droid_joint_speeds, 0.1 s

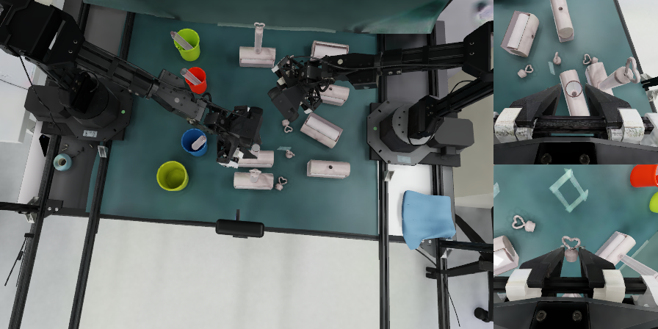R joints -5 -5 34 -10 38 -50, 59 -89 115, 13 39 -91, 60 70 39, 20. L joints -13 7 22 1 17 -1, -118 -24 138, -17 -66 -73, -97 23 1, 35. Camera -315 -9 901, 20 1 -98, 8 -100 1

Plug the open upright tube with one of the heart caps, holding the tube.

[0.26, -0.25, 0.18, -0.22, -0.35, 0.93, 1.00, 0.00, 0.03, 0.50, -0.03, -1.22, 0.05, 0.46]
